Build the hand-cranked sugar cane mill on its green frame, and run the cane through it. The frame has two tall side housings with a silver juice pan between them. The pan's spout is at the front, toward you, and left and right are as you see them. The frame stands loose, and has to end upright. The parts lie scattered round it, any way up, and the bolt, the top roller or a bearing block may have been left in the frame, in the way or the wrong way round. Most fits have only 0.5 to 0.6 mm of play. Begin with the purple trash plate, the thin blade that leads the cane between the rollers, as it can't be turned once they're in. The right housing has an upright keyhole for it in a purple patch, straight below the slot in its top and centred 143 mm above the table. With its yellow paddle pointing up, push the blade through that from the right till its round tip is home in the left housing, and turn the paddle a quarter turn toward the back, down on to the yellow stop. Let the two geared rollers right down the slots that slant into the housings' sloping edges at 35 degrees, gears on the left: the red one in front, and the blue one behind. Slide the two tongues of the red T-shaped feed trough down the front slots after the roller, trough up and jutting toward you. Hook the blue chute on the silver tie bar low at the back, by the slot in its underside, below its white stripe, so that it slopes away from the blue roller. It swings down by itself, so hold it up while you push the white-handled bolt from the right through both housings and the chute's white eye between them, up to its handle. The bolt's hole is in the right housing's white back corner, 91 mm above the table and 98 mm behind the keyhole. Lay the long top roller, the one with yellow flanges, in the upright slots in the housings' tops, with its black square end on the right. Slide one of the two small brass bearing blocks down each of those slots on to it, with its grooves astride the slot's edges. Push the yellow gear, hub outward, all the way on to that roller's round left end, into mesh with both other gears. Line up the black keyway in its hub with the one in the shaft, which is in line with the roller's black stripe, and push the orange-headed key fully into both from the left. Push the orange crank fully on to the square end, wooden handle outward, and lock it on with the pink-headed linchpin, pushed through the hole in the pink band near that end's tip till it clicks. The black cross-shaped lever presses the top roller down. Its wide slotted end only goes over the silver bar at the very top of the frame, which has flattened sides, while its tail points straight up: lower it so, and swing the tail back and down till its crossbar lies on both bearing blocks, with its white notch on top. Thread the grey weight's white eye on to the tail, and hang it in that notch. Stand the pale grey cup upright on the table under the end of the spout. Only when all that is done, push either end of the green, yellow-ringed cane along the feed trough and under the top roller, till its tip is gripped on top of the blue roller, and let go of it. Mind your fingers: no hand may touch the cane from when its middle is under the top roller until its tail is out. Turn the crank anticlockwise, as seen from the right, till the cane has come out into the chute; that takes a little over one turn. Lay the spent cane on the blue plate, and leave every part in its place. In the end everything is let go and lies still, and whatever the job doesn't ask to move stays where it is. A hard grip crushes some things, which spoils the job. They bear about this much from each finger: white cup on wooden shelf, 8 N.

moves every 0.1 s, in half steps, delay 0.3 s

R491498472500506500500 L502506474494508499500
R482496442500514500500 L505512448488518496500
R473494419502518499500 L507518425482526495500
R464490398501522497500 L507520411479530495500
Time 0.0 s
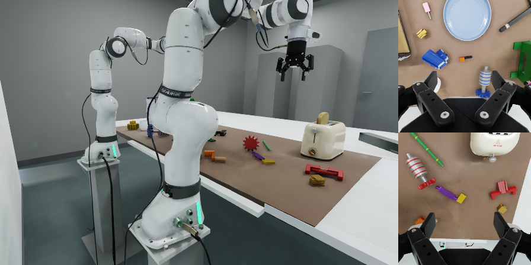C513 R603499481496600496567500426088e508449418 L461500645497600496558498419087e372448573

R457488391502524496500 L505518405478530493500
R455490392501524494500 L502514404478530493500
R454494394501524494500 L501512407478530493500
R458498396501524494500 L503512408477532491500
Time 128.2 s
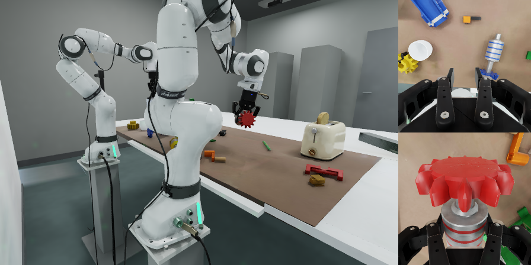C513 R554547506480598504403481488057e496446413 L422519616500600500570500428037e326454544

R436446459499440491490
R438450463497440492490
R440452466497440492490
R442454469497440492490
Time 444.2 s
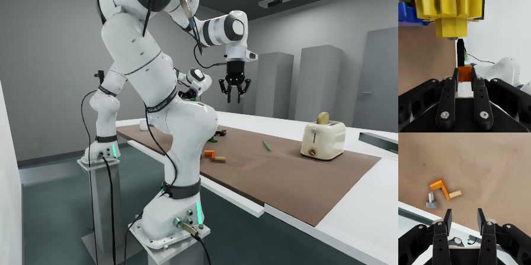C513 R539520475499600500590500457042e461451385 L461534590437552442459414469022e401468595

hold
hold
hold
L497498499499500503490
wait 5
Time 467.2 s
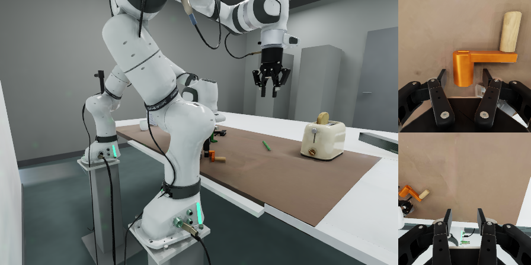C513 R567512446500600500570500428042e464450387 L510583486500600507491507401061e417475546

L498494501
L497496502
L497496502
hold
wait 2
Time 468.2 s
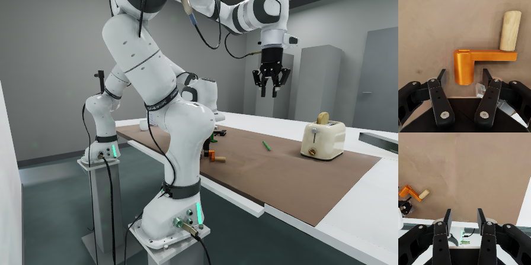C513 R567512446500600500570500428042e464450387 L510582486501600507491507401061e417475546

L500500500498502501460
L502500499498502501469
L502500499498502501469
L502500499498502501469
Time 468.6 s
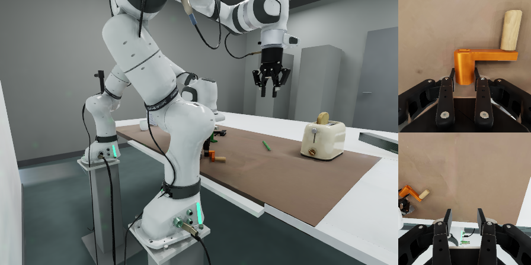C513 R567512446500600500570500428042e464450387 L510582486501600507491507401030e417475546

hold
hold
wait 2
L502484499
L502468499
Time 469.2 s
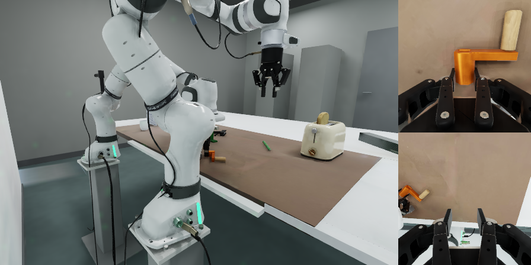C513 R567512446500600500570500428042e464450387 L510582486501600507490507401030e417475546

L501434497
L498404497
L495416496
L491440494
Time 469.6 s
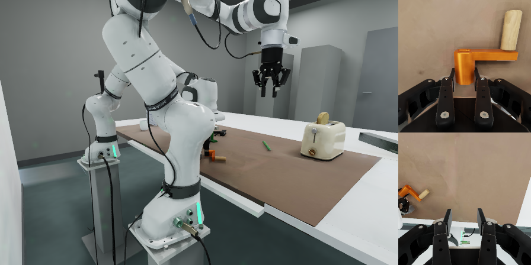C513 R567512446500600500570500428042e464450387 L510582487501600507490507401030e417474546

L488470494
L487490492496498505490
L488498494497498507490
L491498494
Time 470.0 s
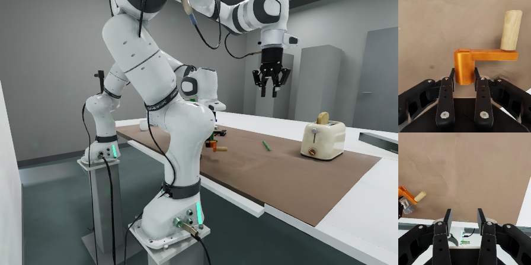C513 R567512446500600500570500428042e464450387 L512570487503600508489508401030e414471547

L495496496
L499496496
L503496498
L503498498
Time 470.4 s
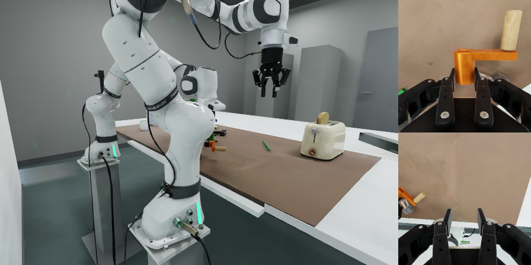C513 R567512446500600500570500428042e464450387 L510570487501600507490507401030e414471547

hold
hold
hold
hold
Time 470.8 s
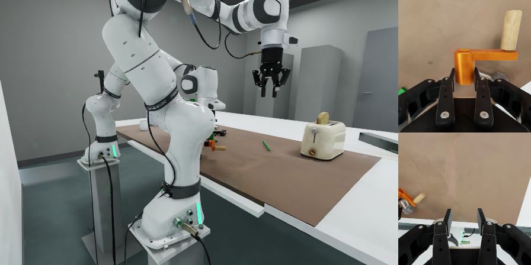C513 R567512446500600500570500428042e464450387 L510569486500600507490507401030e414471547

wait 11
R489486520496508505506 L475494485503500498490
R480472538492516510506 L451486471507500495490
R471460554489524515505 L428480462508500494490
R470452562486526519500 L411476462513500491490
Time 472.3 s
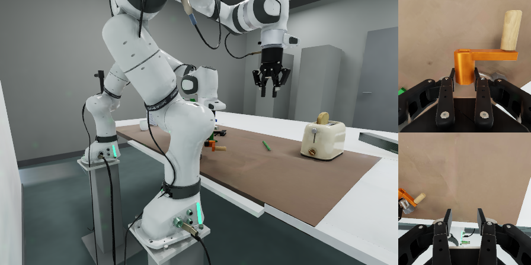C513 R566512446500600500569500428042e464450387 L510570486500600506490506401030e414471547

R472452565486528522500 L402470468515498487490
R476454565485528525500 L402466478517498486490
R477458562485530525500 L405462485519498482490
R473458560485530525500 L408460493521498481490
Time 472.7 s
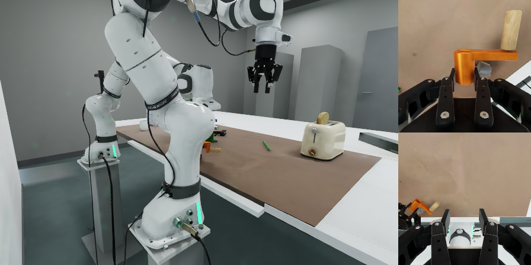C513 R561509452496600498562501422048e465449389 L504569479500600506488506401030e412470545

R472460558484530523500 L414462498522498480490
R467462554484530523500 L413454511526498477490
R462464555486530522500 L415448522527500476490
R463466552486528522500 L418444529528500474490
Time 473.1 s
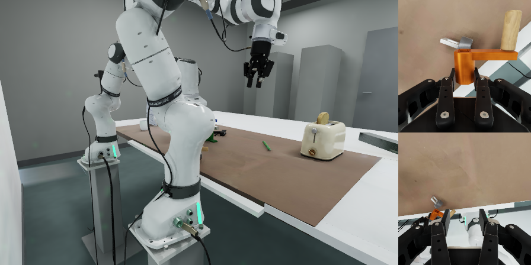C513 R555503462484598494548503412048e472446395 L488564470503599511486511402030e404463543

R462468550486528522500 L425436547531500471490
R461468549486530522500 L431430559532500468490
R460470547486530522500 L437426567533502467490
R457472547485528520500 L447424578533502467490
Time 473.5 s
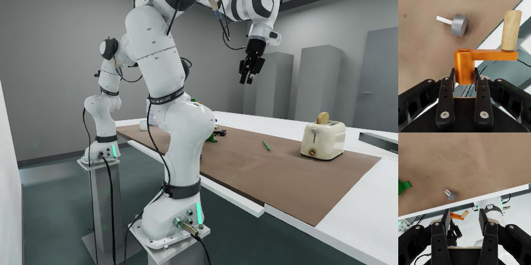C513 R549499469474596492536502407048e477445400 L477559467507598518485519403030e396459541

R456474545483528521500 L454422588535502466490
R455476543483528521500 L460422593534502465490
R452478543486528522500 L466422596532502466490
R452480543486528522500 L470424601532502466490
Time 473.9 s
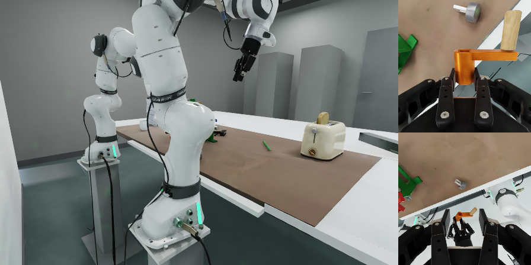C513 R540496477463593492519499402048e482445403 L467549472518593532484535408030e384453542

R451480541486528522500 L473424601531502464490
R448482538483528521500 L476424604531504464490
R446482537483528521500 L479422604531506464490
R444484536485526520500 L479422604531506467490
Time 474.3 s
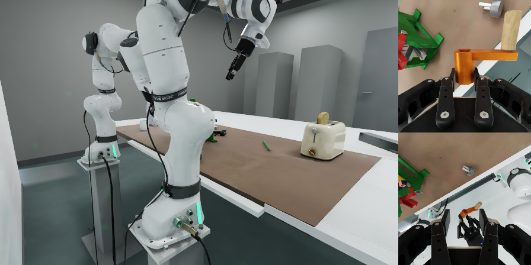C513 R532494484453588494504496400048e484445406 L461539482528585544486549414030e373449544

R443488534485526520500 L480420606532506468490
R439492532485526520500 L482418607532508468490
R437496529483526521500 L482418607532508468490
R433502526483528521500 L482418607532510468490
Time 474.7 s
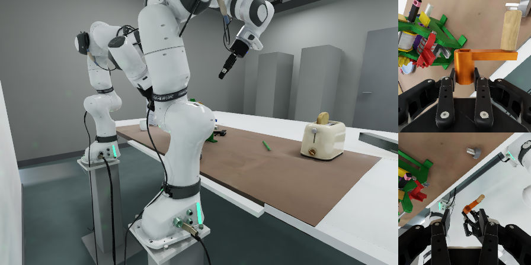C513 R524492489445583497491491401048e485445407 L459531492536577553490560420030e363447547

R430504526485528520500 L480418608533510470490
R429506524486528519500 L480418608533510470490
R420508526486532519500 L484436586525508476490
R410510525486534519500 L490454563516506481490
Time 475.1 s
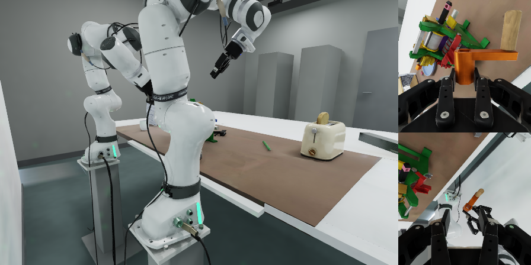C513 R515491495437577500479483404048e484445407 L457522503545565561495570429030e351447550

R422510517489528515500 L496470544510504486490
R417514513487530513500 L503480532509504489490
R413516514487532516500 L505484528508504490490
R420514511489528515500 L505484525508504490490
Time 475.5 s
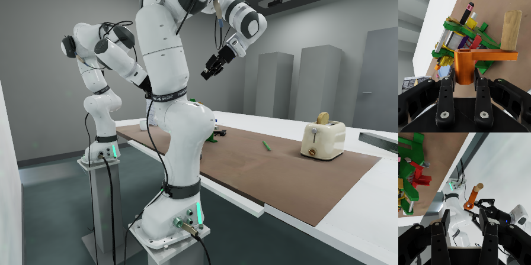C513 R504492501427569506466472410048e481445406 L453513512551555566499577437031e340448553

R415520507489528515500 L502486520504504492490
R410524506489530515500 L499488513501502494490
R414522506489528515500 L499492506
R410528503489528512500 L500496500
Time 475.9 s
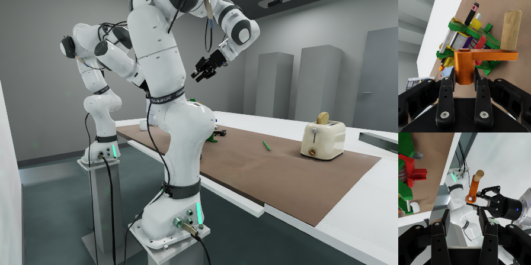C513 R493494505423562513456464418048e475446403 L454512515553551568501580439031e339448554

R413528501491524511500
R420526499491522508500 L503504498
R434520496495516506500 L503504498
R446516496497512502500 L503504498
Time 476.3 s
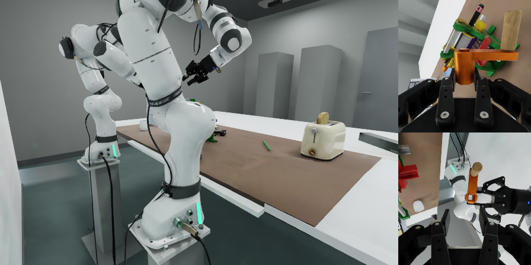C513 R483497508420557520450456426048e469447399 L454511516555550567502580440031e336449555

R456512496498506501500 L503502498
R460508498 L502502496
R464506501 L502502496
R467504501 L502502496
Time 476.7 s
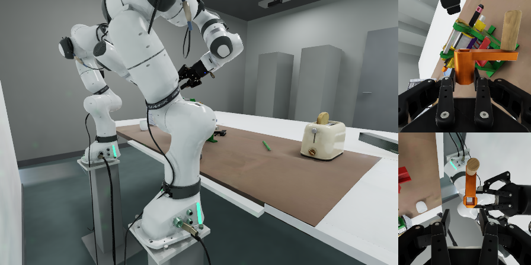C513 R474501509420554525445451432048e462449394 L454511516555550567502580439031e336449555

R468502500 L502502496
R467500498501500502500 L502502496
R467500498 L502502496
R471498496 L502502496
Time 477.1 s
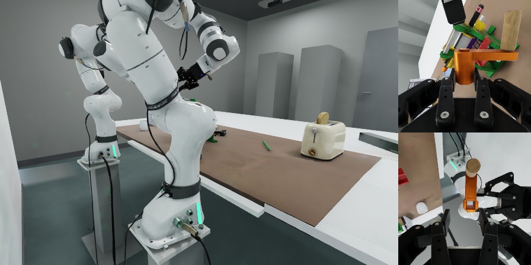C513 R470504510420554526444450433048e460450393 L454511516555550567502580439031e336449555

R475496495 L502502496
R479492495 L502502496
R481490494 L502502496
R483490492
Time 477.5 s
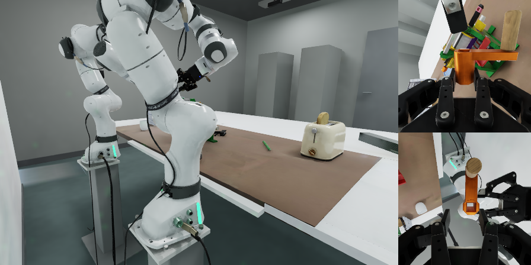C513 R468505511420554527444450434048e460450393 L454511516555550567502580439031e336449555

R483490492
R485490493
R491492494
R498496497 L498498504
